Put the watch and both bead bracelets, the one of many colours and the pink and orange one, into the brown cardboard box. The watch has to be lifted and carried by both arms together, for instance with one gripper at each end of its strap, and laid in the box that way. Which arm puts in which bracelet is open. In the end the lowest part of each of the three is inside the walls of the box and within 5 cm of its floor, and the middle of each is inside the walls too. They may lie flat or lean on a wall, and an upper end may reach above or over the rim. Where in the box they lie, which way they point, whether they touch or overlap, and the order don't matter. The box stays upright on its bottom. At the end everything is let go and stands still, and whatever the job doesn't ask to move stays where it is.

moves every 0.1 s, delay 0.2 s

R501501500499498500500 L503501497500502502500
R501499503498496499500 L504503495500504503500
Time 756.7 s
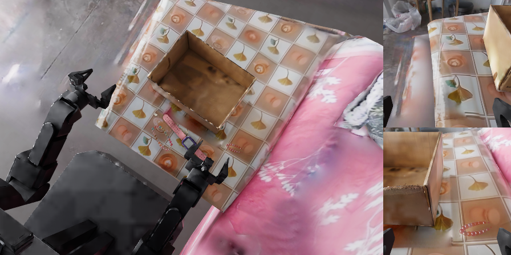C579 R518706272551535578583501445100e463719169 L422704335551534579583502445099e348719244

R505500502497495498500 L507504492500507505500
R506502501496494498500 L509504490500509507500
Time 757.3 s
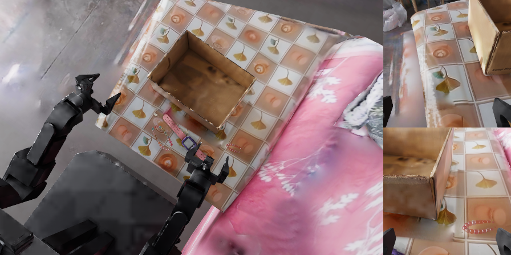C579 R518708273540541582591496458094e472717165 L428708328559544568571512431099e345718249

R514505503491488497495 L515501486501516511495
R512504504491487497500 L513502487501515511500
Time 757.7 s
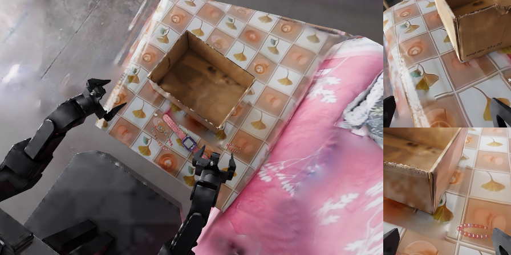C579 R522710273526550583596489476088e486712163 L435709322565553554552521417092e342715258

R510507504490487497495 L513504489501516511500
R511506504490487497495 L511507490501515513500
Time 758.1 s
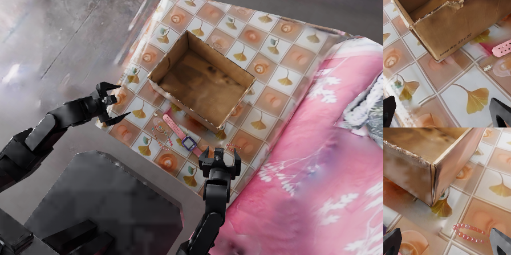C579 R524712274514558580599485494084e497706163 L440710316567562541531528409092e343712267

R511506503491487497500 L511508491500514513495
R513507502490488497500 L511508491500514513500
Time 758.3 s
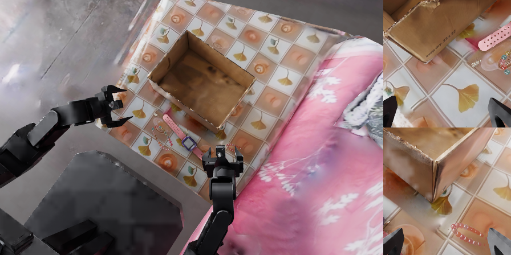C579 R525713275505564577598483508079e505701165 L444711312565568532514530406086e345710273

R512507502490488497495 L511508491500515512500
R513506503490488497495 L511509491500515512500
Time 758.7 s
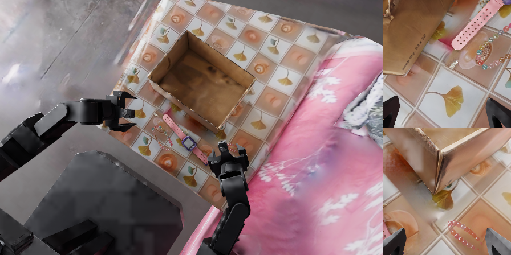C579 R527715275495572570595482526075e513694168 L450713306560577520491531405085e350706282

R514506501490488497500 L513508490500515513494e516474537
R514506502490488498500 L510509493502515514494
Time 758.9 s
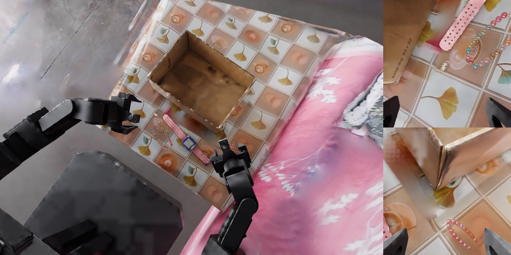C579 R529716276488577563590482539072e518689172 L453714302555583511476528407085e355702289

R514506501490489498494 L510511493501514513495
R514506501490489497494 L512511488499514513500e524473529
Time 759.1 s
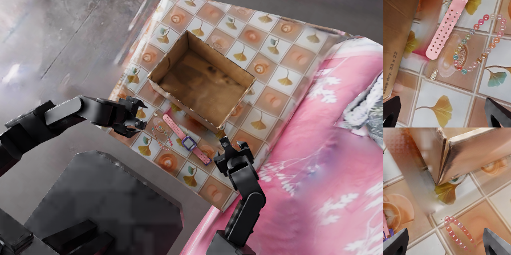C579 R530717276484580558587483546072e521686175 L455715300550587508466528410081e358699294

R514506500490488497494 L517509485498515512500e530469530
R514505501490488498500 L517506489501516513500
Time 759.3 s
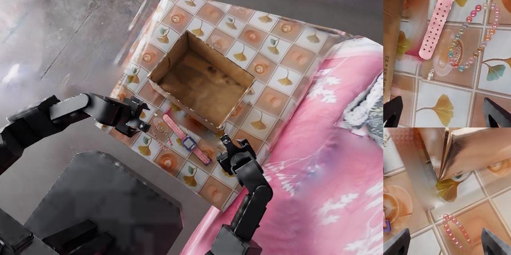C579 R531719276480585549580486558065e525681181 L457717297540592501452522415078e364693301

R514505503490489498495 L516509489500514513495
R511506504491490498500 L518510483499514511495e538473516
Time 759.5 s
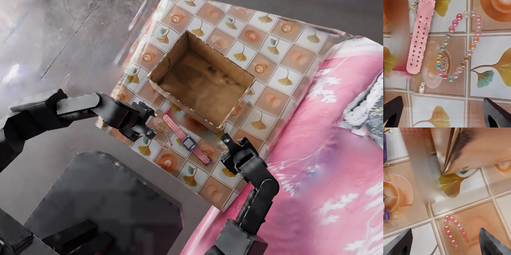C579 R533719275477587544576488564063e527678184 L460717295534594499443520420078e368688305

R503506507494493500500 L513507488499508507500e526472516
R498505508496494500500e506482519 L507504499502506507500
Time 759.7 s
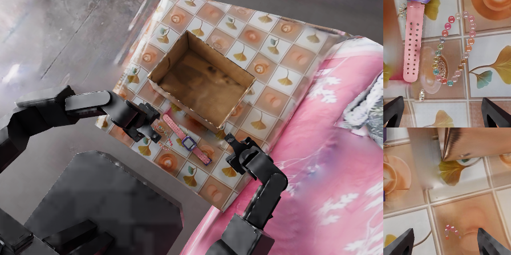C579 R537720274477590536570490571060e529674188 L463719292526596495433514427075e375684308

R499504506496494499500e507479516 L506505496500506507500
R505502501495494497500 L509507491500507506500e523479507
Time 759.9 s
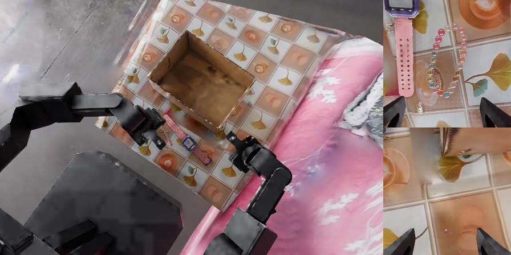C579 R536722276473591532566494575059e530671193 L465719291521598494428511431073e381678311

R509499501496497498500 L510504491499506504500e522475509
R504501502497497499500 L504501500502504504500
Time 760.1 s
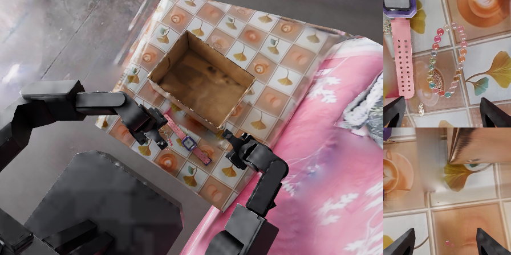C579 R537722276474592528563494578059e531668196 L467721288517598492424507435073e385675312

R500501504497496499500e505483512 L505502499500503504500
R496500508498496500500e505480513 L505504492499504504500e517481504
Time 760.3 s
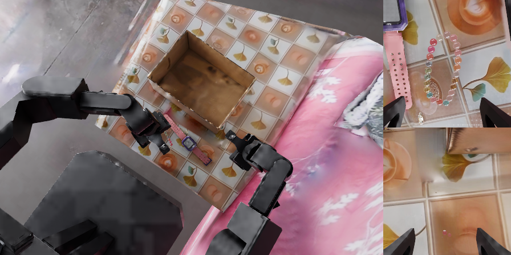C579 R539722275474593526562496578059e531667197 L467721288514599493422507438073e387671313

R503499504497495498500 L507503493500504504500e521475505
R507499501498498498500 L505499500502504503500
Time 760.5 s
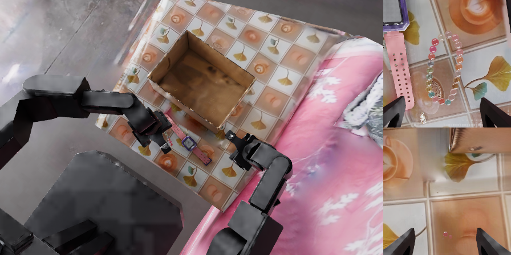C579 R538723276472593524560497580059e532664198 L468722287512599491421504439073e389669314

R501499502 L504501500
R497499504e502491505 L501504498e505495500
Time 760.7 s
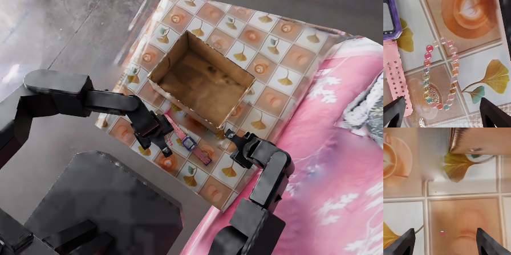C579 R539723276473594522558497581059e533662200 L469721286509599492419503442073e393665315

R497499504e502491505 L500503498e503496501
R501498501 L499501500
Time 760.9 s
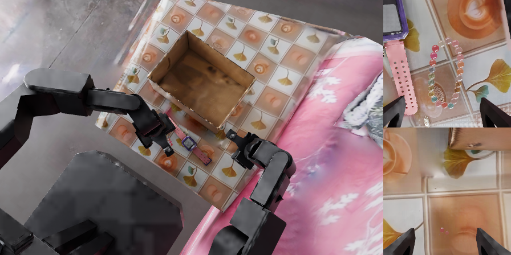C579 R539723276473594522558498581059e533661200 L470721286509599492418503442073e394663315

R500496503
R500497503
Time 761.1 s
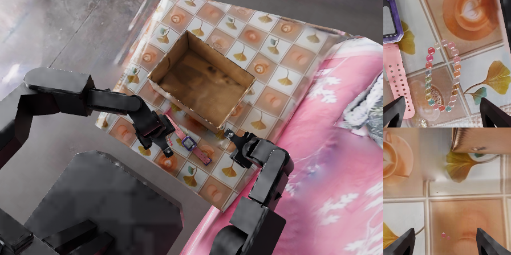C579 R539724276473594520557499582059e533660201 L469722286509599492418503443073e394663315

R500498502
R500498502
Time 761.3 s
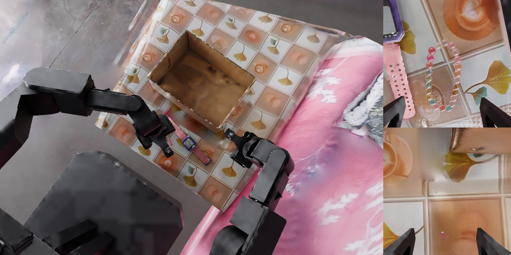C579 R539724276473594520557499582059e533660201 L469722286509599492418503443073e394663315

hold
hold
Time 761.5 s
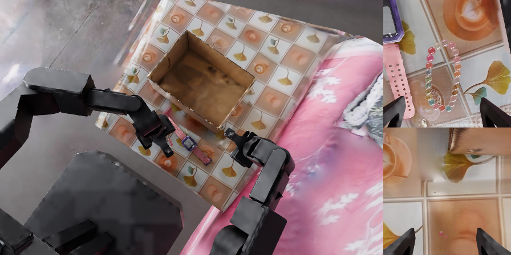C579 R539723277473594521557498582059e533659202 L469722286509599492418502443073e394663315

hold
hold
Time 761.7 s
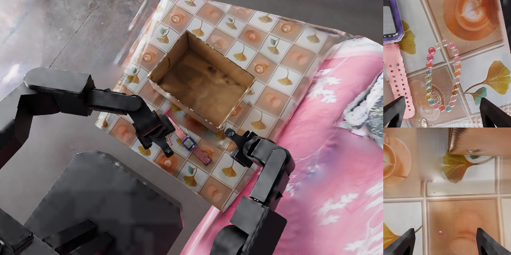C579 R539723277473594521557498582059e533659202 L469722286509599492418502443073e394663315

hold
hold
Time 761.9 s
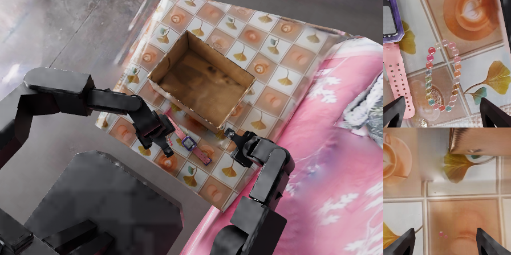C579 R539723276473594520557498582059e533659202 L469722286509599492418502443073e394663315

R503502498499499500500 L500503501
R505504495499498500500 L500505501
R513510490498497498495 L499513502499499500500e504493501
R515515487497495499495e504480507 L498520502498500500500e504495501
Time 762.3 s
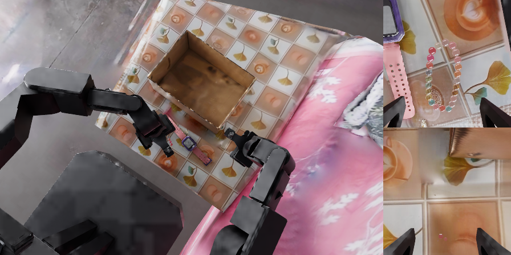C579 R539723276472594521556498583059e533659202 L470722286509599491418502442073e394663315

R514518487497495499500e504476511 L495523507
R521519483495496496500 L497522506500499502500
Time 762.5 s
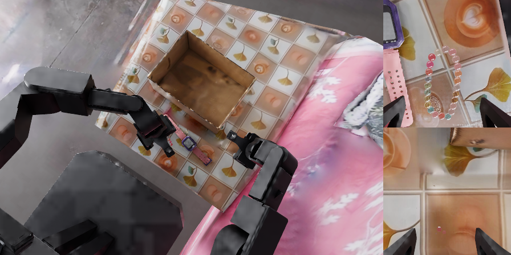C579 R541725275471594520554498584055e534657203 L470725285510599488418501442073e395662315

R518520482496499498500 L497521501
R515522484496500498500 L496522497
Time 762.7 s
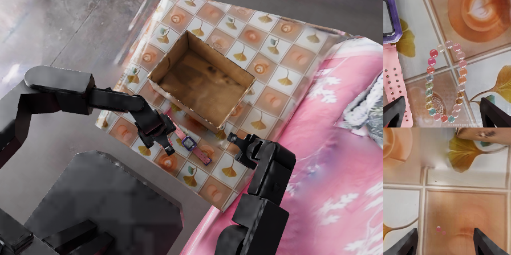C579 R543728274471594518549498587054e534653206 L470728287510599489419502442073e395661315

R508517491 L496519495
R505515494 L496516496
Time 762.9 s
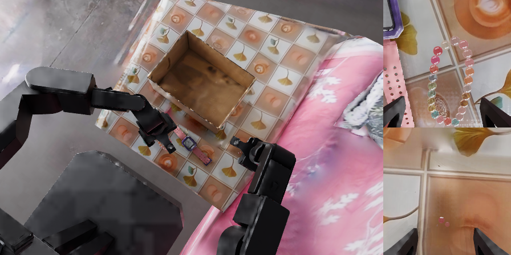C579 R546733271472595516548499588054e534651207 L470731288510599490419502441073e396663315

R502510499 L497512497
R499509499e498497508 L497510496
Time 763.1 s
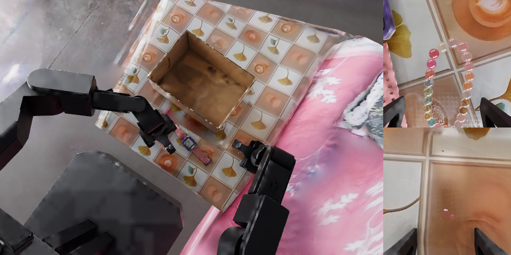C579 R547734269472595515549500587054e534651207 L470733288509599489419501441073e396663314

R496510501e497498509 L497511496
R497509500 L497512496
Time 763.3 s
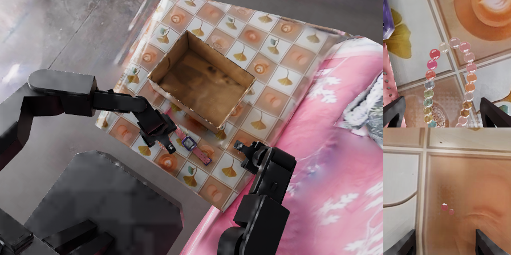C579 R549736269473595516550500587054e534651208 L470734288509599489419501441073e396664314

R497510500 L496512495
R497510501 L496512495
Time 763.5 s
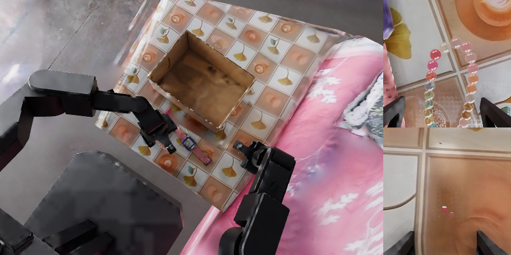C579 R548736269472595516549500587054e534650209 L470735288510599489419502441073e396664314

R497507502 L496507495
R497505502 L496504496
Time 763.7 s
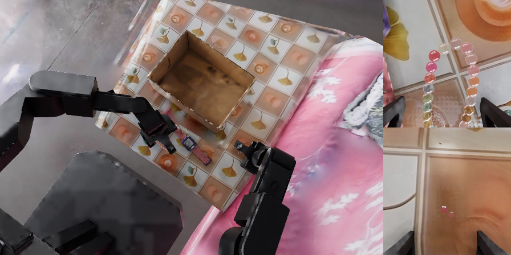C579 R548736269471594516550500587054e534650209 L470736288509599489419501441073e397665313

R497505502499498499483 L497504495499500501485
R497505502499498499483 L497504496499500500485
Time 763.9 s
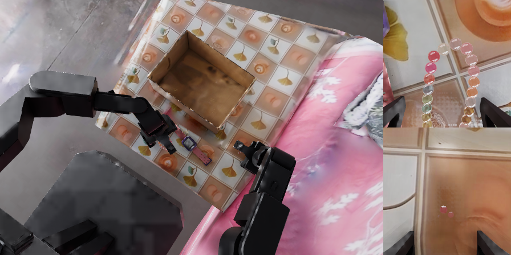C579 R548736269472595516550500587054e534650209 L470736288509599489419501441073e397665313

R497505501499499499492 L497504495499501500491
R495505501 L496505496
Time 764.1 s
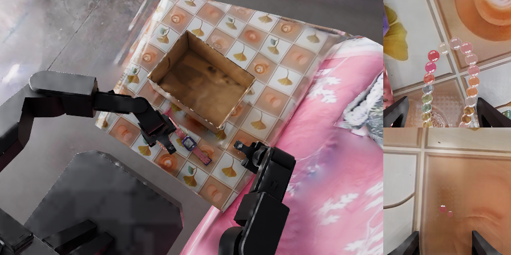C579 R549736269472595516549499587040e534650209 L470736288509599490419501441062e397665313

R495505501 L496505496
R495505501 L496505496
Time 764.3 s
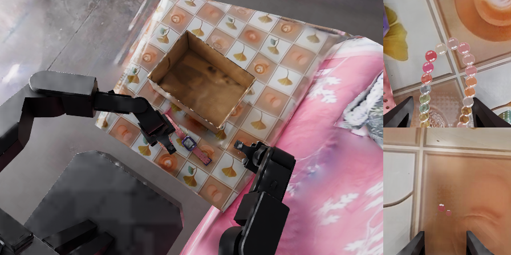C579 R549736269473595516549499587036e534650210 L470736288509599489419501441057e397665313

R495505501 L496504497
R495505501499499501480 L496505498500500501481
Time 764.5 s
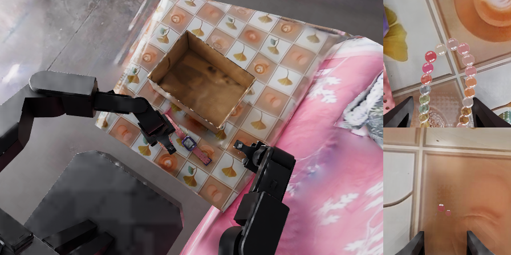C579 R549736269473595516549499587037e534650210 L470736288509599489419501441057e397665313

R495505501499499501480 L496505498500500501481
R496505501499499500490 L498504498500499501489
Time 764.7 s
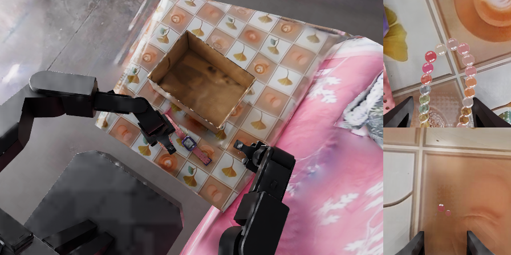C579 R549736269473595516549499587032e534650210 L470736288509599489419501442053e397665313

R496505501500499500492 L497504499500500501490
R496505501500499500493 L498503499499500500490
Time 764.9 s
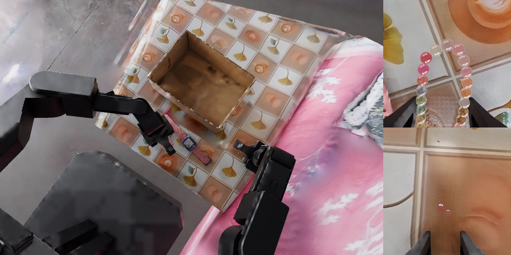C579 R549736269473595515549500587025e533650210 L470736287509599489418501442049e396665313

R496505501500499500493 L498504499
R495498501 L498497499
R495492501 L497491499
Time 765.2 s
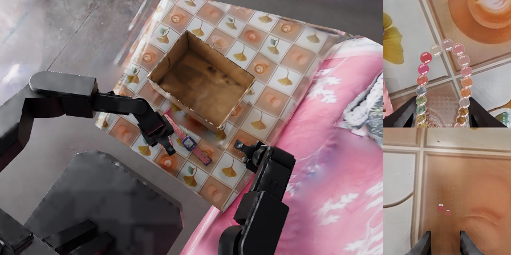C579 R549736269473595515549500587025e533650210 L470736287509599489418501442049e396665313

R497480500 L498478499
R499468500 L500467502
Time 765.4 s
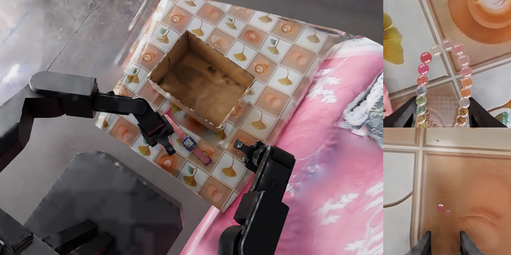C579 R549736269474595514549500587025e533650210 L470736287509599489419501442049e396665313

R504458502e509476486 L501460509
R510452502503502499490e510472485 L504454514503499498490
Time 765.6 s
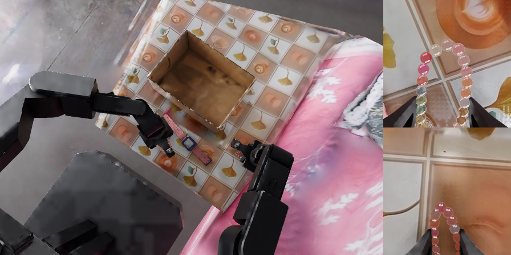C579 R546734269472595512547503588025e534649209 L468733284507599487418498442049e396665314

R514460500501501496490 L505462514503499497490
R508474501502502499490 L504474510502500497490e500472509
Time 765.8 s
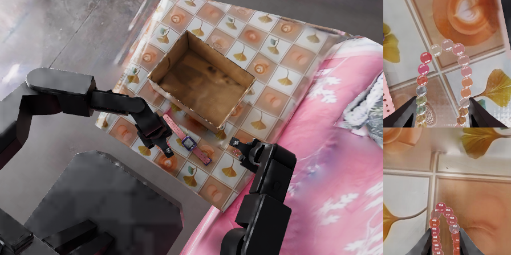C579 R544728270471595513548502588025e535647208 L468727285506599487418497442049e396662315

R504486499502501500504 L501486508e500479507
R506490498 L498490511503501500490
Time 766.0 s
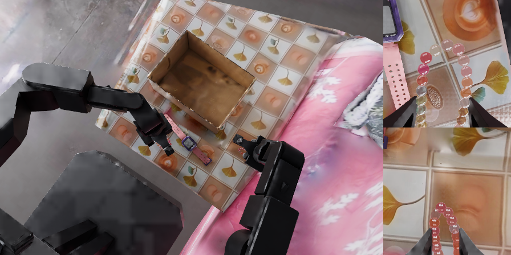C579 R546721272473595514548501588024e536643207 L470721285509599486419499441049e396657317

R507492496 L498494507
R507492496 L498495507
